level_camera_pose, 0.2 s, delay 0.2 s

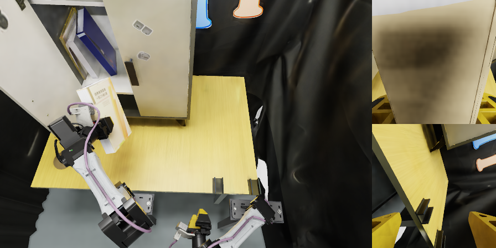R 67 1040 107, -1 20 98, 30 -93 20, 78. L -298 736 401, 16 53 83, 94 -33 3, 41. Camera 1160, 1 88 47, 100 -2 0
R517760277499520598530407520078 L425684350516553583594467503041

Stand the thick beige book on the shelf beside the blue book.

L424673355512539591598479496000
